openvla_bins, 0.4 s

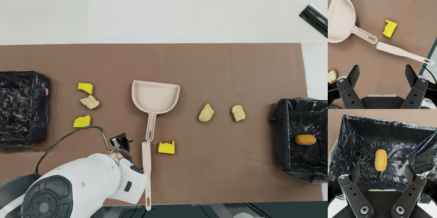R 689 113 681, -48 17 86, -8 -99 15, 87. L -91 147 564, 17 7 98, 36 92 -13, 87. Camera 866, 3 -15 -99

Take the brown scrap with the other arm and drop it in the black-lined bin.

129 128 128 128 128 128 254 128 128 128 128 128 128 255
